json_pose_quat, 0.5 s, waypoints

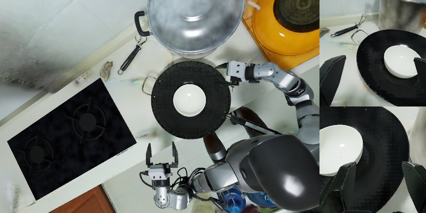R 309 -10 147, 41 75 -51, 86 -51 -6, 51. L 154 288 236, 91 -32 -27, -32 -95 5, 82. Camera 246 126 845, 6 18 -98, -41 -89 -19
{"right": {"position": [0.309, -0.010, 0.147], "rotation": [0.267, -0.763, -0.418, -0.414], "gripper": 0.051}, "left": {"position": [0.154, 0.288, 0.236], "rotation": [0.117, 0.790, -0.116, 0.591], "gripper": 0.082}}

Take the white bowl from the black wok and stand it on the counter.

{"right": {"position": [0.322, 0.090, 0.074], "rotation": [0.270, -0.800, -0.428, -0.323], "gripper": 0.050}}
